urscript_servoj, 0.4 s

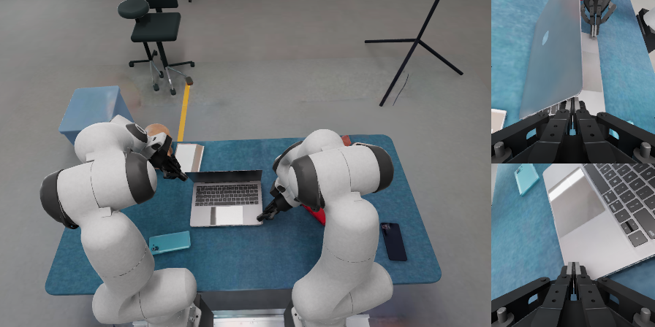R joints 13 20 -4 -145 71 129 -163, 350 -68 35, -20 70 -69, 83 -25 -50, 1. L joints 10 15 5 -123 -36 106 74, 470 241 173, -23 -63 -74, -95 0 30, 1. Camera -157 -23 1164, 57 1 -82, -2 -100 -2
servoj([0.2216, 0.3511, -0.0700, -2.5372, 1.2337, 2.2454, -2.8509]) # right
rq_move(251) # right
servoj([0.1679, 0.2578, 0.0940, -2.1500, -0.6353, 1.8535, 1.2894]) # left
rq_move(251) # left

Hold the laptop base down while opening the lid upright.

servoj([0.1791, 0.3711, -0.0166, -2.5286, 1.2298, 2.2794, -2.8486]) # right
rq_move(255) # right
servoj([0.1674, 0.4896, 0.0833, -1.7829, -0.6124, 1.6809, 1.1463]) # left
rq_move(255) # left
